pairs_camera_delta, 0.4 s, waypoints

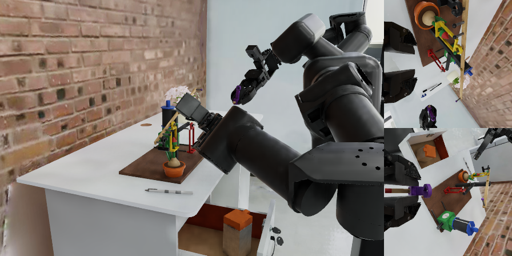R 185 -111 1268, -61 72 -32, -63 -21 75, 18. L 38 25 943, -16 7 98, 60 -78 16, 30. Camera 423, 0 -96 -27

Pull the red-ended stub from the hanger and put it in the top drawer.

R: position x=+0 y=+0 z=+0 grip=-18 | L: position x=+15 y=+19 z=+37 rotation rx=+19.2 ry=+3.1 rz=-11.7 grip=+1
